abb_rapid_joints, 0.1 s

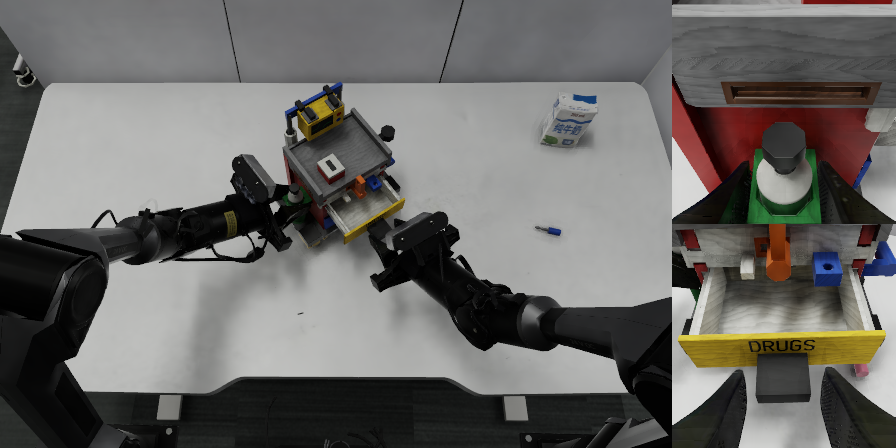R joints 43 96 -30 12 -33 -9, 315 -56 110, 71 50 -49, 58 -82 -1, 40. L joints -14 108 -44 59 -41 -24, 379 87 96, 50 -71 -49, -82 -58 -1, 32. Camera -14 16 840, 43 1 -90, 2 -100 0
T_ROB_R: MoveAbsJ [42.6,96.2,-30.4,12.4,-33.3,-9.4], vmax, fine, tool0;
T_ROB_R: g_MoveTo 39.7;
T_ROB_L: MoveAbsJ [-13.9,107.9,-44.3,59.4,-41.4,-24.4], vmax, fine, tool0;
T_ROB_L: g_MoveTo 31.9;

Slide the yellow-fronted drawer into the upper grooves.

T_ROB_R: MoveAbsJ [38.9,91.6,-28.1,14.4,-27.2,-16.5], vmax, fine, tool0;
T_ROB_R: g_MoveTo 39.5;
T_ROB_L: g_MoveTo 0.0;
